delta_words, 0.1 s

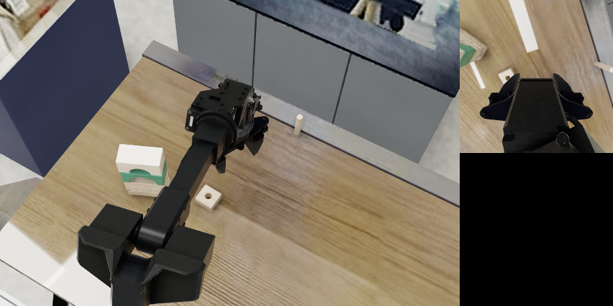R 7 771 440, -1 100 9, 84 -4 54, 48. Camera 841, 0 87 50, 100 0 0

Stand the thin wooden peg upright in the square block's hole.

R right 28 up 4 away 17 tipaway 1 cw 11 tipleft 1 open 1
